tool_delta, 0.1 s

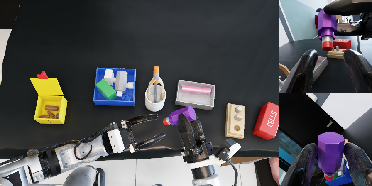R 110 555 165, -25 -18 95, 58 76 30, 33. L 41 593 156, 95 -11 30, 32 21 -92, 34. Camera 740, 0 92 38, 100 0 0

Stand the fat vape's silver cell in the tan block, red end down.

R500500500500500500489 L499499501501500499499
